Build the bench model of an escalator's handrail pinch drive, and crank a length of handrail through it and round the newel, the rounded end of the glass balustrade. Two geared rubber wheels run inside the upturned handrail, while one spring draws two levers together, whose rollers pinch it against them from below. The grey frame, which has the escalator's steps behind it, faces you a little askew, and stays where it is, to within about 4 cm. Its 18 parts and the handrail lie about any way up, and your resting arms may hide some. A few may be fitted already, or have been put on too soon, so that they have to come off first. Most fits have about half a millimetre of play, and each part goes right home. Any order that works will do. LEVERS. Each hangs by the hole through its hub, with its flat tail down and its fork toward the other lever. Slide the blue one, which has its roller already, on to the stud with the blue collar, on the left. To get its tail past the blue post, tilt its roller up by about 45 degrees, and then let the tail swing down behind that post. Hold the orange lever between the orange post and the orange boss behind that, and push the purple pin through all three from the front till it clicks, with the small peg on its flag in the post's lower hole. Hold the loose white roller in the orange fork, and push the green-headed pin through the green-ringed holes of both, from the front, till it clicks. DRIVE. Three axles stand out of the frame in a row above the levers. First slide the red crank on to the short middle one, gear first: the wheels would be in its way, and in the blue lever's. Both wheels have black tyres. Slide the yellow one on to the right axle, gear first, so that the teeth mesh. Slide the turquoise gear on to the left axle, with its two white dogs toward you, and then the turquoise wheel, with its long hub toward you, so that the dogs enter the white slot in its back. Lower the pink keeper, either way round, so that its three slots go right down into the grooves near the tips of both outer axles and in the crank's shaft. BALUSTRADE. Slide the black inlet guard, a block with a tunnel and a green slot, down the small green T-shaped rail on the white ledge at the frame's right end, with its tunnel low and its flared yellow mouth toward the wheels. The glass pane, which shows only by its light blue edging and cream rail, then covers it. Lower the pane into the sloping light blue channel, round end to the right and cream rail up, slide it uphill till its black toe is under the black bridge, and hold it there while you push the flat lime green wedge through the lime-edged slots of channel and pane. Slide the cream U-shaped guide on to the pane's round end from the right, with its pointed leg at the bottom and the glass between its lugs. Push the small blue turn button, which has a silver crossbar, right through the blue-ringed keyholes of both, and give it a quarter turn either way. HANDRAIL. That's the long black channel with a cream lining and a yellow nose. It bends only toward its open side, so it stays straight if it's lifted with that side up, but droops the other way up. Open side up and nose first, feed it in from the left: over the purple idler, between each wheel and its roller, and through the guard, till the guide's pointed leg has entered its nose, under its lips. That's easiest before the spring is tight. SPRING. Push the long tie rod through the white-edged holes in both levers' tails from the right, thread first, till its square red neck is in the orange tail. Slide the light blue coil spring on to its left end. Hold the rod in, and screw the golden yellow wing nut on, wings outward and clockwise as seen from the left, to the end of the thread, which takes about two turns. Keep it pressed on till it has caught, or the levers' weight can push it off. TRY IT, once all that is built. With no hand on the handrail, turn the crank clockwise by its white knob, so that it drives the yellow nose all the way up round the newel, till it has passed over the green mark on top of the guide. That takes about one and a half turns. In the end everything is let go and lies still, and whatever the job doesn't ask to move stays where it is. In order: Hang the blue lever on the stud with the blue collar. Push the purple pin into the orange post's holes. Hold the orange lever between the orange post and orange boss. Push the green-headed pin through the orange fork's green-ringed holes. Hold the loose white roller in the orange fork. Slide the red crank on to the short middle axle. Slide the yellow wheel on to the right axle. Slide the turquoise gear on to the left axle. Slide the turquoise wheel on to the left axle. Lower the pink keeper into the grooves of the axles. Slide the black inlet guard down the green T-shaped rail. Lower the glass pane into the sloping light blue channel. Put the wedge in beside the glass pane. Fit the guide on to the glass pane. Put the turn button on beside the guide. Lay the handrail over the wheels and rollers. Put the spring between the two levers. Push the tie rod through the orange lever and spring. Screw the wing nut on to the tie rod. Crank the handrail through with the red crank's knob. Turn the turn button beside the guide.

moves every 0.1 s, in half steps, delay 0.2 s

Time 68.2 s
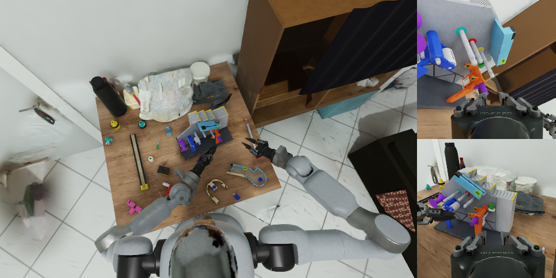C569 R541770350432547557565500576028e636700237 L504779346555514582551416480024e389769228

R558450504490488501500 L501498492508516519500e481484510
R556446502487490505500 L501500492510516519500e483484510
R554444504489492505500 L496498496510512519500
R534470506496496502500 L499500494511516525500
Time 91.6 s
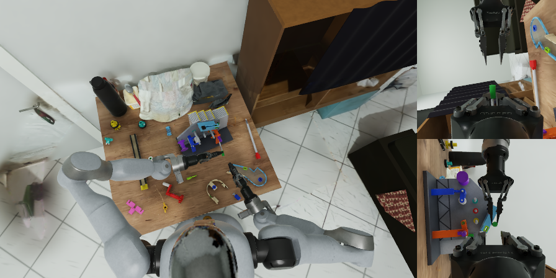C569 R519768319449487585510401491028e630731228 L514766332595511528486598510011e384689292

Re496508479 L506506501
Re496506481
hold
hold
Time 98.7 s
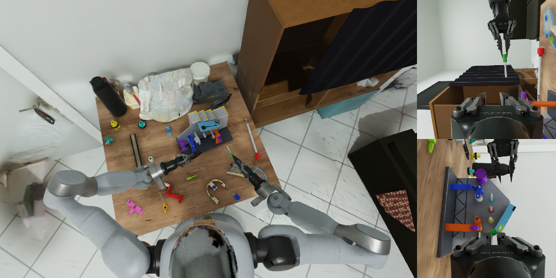C569 R526773330435507575495400504012e634716230 L485765333591491541508600506028e368699276

R546514503490494495490 L457506511497490494500
R550510503490498497490 L455508511498492496500
R562506503484498502490 L440506512496490496500
R578510504480498498490 L422514516496488498500e473510451
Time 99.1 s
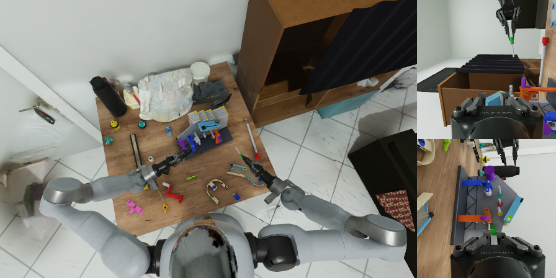C569 R537776331431515571492401513012e636698238 L474765335587485548515599505028e364702270

R548508501488498499490e488440535 L453508509496494498500e482510464
R546496501488500503490 L453506511498494500500
R558488500481502508490 L440504512498494502500
R572484502479504506490 L422510514498490504500
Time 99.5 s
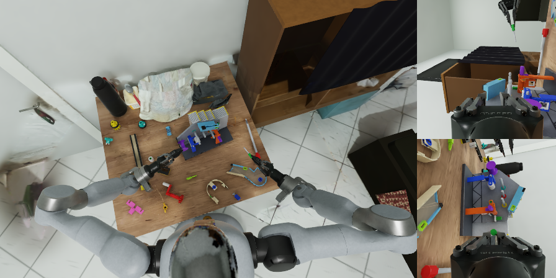C569 R548776331430521568494403524012e634683245 L463767337584484553516599503028e361703263

R544490501488502501490 L424510512497492508500
R516498502 L425512508497494512500e476492439
L423510510497494512500e479496435
L422510512499494514500
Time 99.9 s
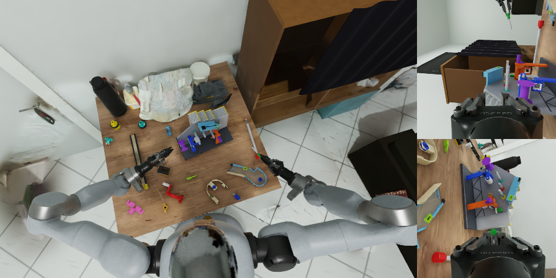C569 R558774331430526567498406534012e630672250 L449769339582489557513599502028e357701256

L425510510498496520500
L425510510498496522500
L423512506497498524500
L423514504495500530500
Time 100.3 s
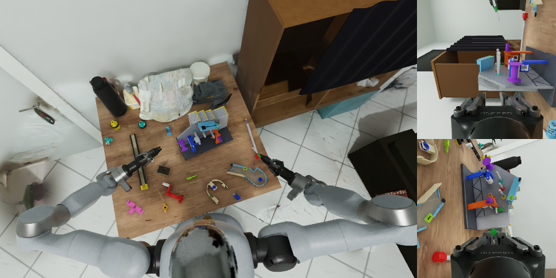C569 R558774331430526567497406534012e630672250 L434771340581500559501600500028e354699243

L441508506498500522500e492504441
L449504505499500524500
L446514498497502532500
L457506503484496514514
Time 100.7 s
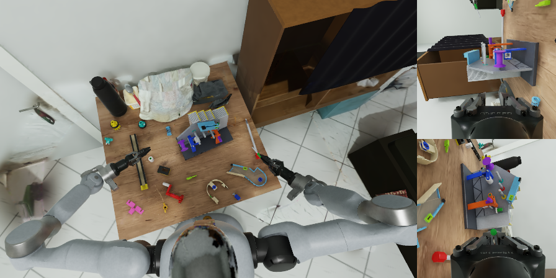C569 R558774331430526567497406534012e630672250 L422774340580516558482598497028e352698231

L483502508470490497514
L496508504465488490510
L494508503467488490500
L492514501467490492500
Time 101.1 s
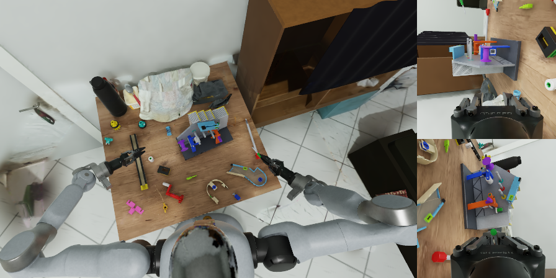C569 R558774331430526567497406534012e630672250 L415777340576531557476595480040e351699223

L490514503467490492500
L490516503465490492500
L488518503464490494500
L486520502464490494500
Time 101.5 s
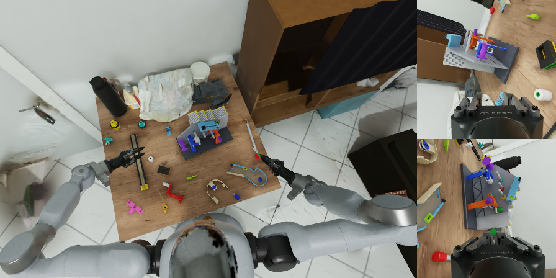C569 R558774331430526567497406534012e630672250 L413781340574541554484588455041e352699223

L486522501464490494500
L484524502464490496500
L484524502464490498500
L484524500464492498500
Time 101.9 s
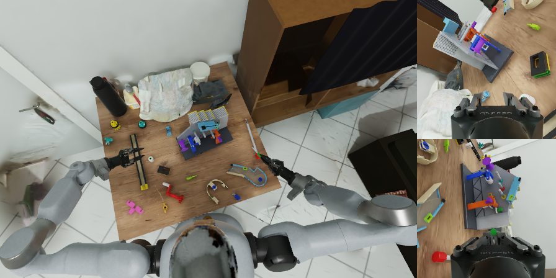C569 R558774331430526567497406534012e630672250 L411786339572551546492573432041e352698227

L484526498464492498500
L482528500464492498500e504504539
L484528498462492498500e505508543
L484526500462492498500
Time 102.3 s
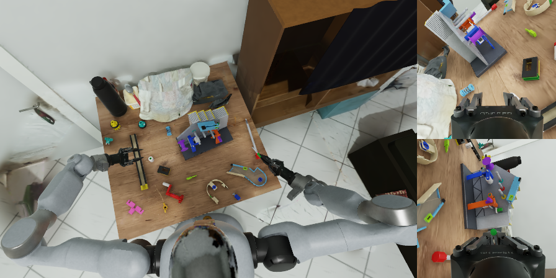C569 R558774331430526567497406534012e630672250 L409791339571561535498552414041e352697235

L484526500464492500500
L484528500464492500500
L487532495462494500500
L488522499478496502500
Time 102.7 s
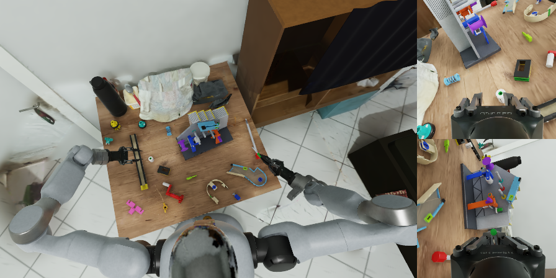C569 R558774331430526567497406534012e630672250 L407796338570568521503527404041e354697244

L492516501488496501500e506510519
L498516496488496499500
L504514500490498499500
L504512502492500501500
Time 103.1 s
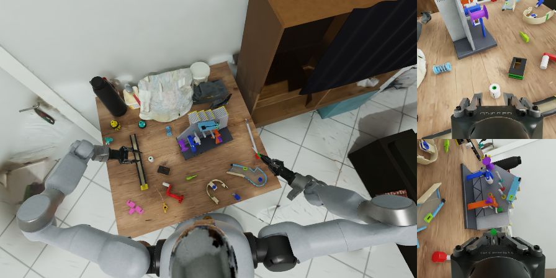C569 R558774331430526567497406534012e630672250 L406801337570571512506511401041e356698252

L502512500492500501500
L502512498492498499500
L500512498492498499500
L500510496
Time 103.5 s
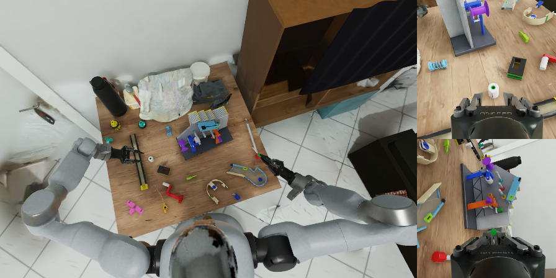C569 R558774331430526567497406534012e630672250 L407803337570571508506505400041e357699256

L500504500
hold
hold
hold
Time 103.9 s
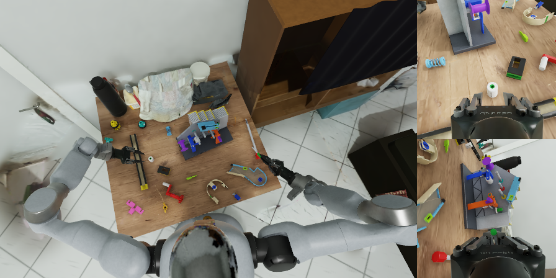C569 R558774331430526567497406534012e630672250 L407804337570571506507502400041e358699258

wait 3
L514514501498498498500
L524524501
L526526499496500498500
L516514500
L512512501
L510512503
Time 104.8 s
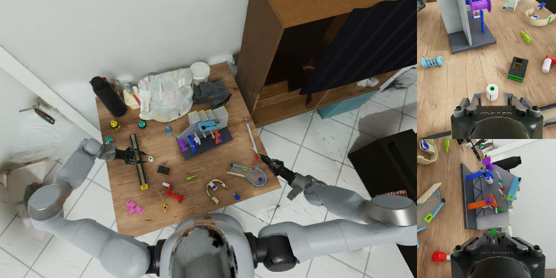C569 R558774331430526567497406534012e630672250 L411808337571570505508500400041e359701260

L512512501
L510510501
L510508501
L506506499
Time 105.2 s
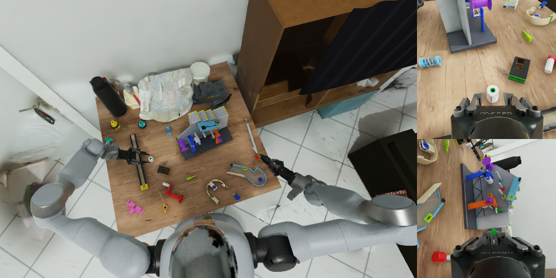C569 R558774331430526567497406534012e630672250 L413810337571570505508500400041e360701262

L508506499
L508508499
L508506499
L504504498500500500460
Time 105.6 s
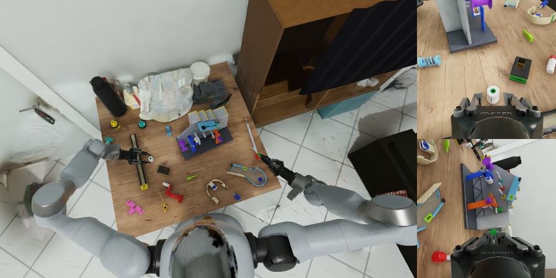C569 R558774331430526567497406534012e630672250 L414812337571570506508500400041e360702262

L502502500500500500460
L502502498500500500470
L502500500500500500476
L500500500500500500476
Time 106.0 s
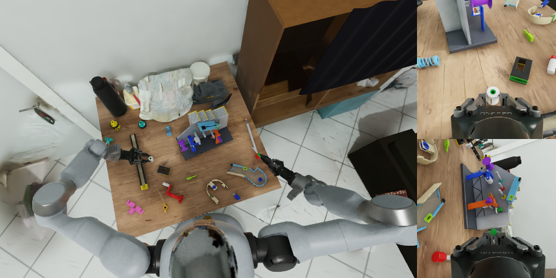C569 R558774331430526567497406534012e630672250 L415812338571570506508500400025e360702262

L500500498500500500476
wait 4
L498486500
L498470500
L522440484
L546420467
L570436467510506501490
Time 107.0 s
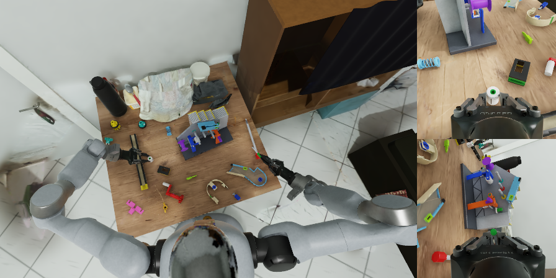C569 R558774331430526567497406534012e630672250 L415809336570571506509499400025e359701260

L579460476522512504490
L571474479520512504490e490506463
L564478485524512505490e490510465
L565484491531514507490
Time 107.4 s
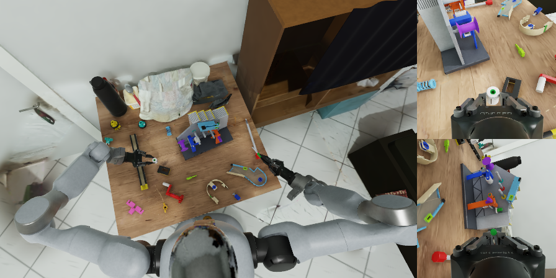C569 R558774331430526567497406534012e630672250 L425799331568573509505508400025e355697249

L570486487533516510490
L570484489533516510490
L567484491535516508490
L567486493535514508490
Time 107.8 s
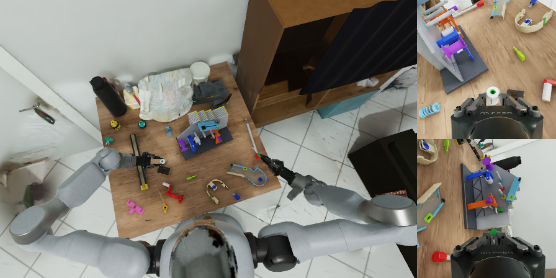C569 R558774331430526567497406534012e630672250 L436798330564575520495530405025e353698243

L565492491533512508490
L568492489533512508490
L567494493535510508490
L569494493536510506490e501520506
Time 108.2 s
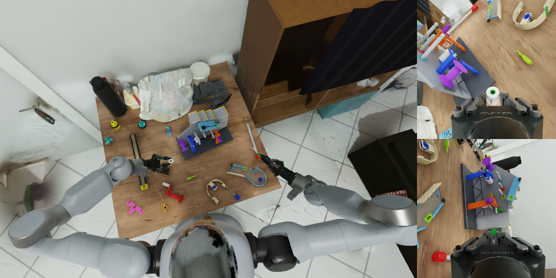C569 R558774331430526567497406534012e630672250 L448796330560572534484553417025e353699241

L573494492536508506490e504524517
L572492500538504504490
L576490500536504502490
L573498496534502500490
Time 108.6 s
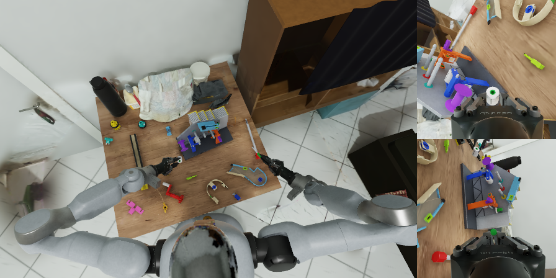C569 R558774331430526567497406534012e630672250 L460795332558564551477572435025e354702243

L574496502536500498490
L572500504534496498490
L569498509535494494490
L567500511535492492490e545596547
